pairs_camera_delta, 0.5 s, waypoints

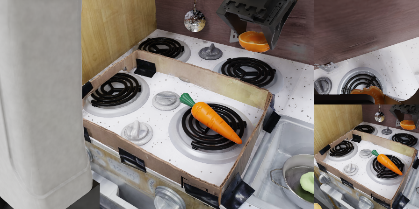R 176 -119 502, 56 35 75, 60 45 -66, 61. Camera 340, -7 -75 -65

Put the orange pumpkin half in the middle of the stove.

position x=-144 y=+32 z=-14 rotation rx=+1.4 ry=-2.5 rz=+2.5 grip=-40
